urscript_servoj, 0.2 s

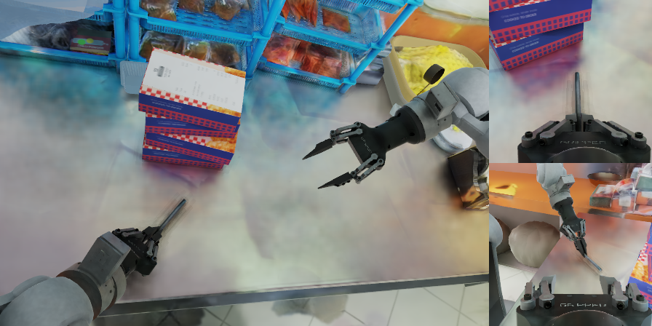R joints 4 31 -52 92 50 1 -74, 386 -96 196, -27 83 -49, 95 31 0, 58. L joints 27 -4 64 -129 -61 5 -16, 338 169 20, 56 -48 -68, -65 -76 0, 7. Camera 130 210 714, 44 -29 -85, -11 -96 27
servoj([0.0777, 0.5473, -0.9134, 1.5990, 0.8738, 0.0143, -1.2973]) # right
rq_move(109) # right
servoj([0.4769, -0.0636, 1.1232, -2.2589, -1.0658, 0.0951, -0.2857]) # left
rq_move(237) # left

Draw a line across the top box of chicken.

servoj([0.0931, 0.5449, -0.9350, 1.5992, 0.8773, 0.0189, -1.2924]) # right
rq_move(106) # right
servoj([0.4886, -0.0851, 1.1334, -2.2327, -1.0531, 0.0785, -0.2914]) # left
rq_move(255) # left
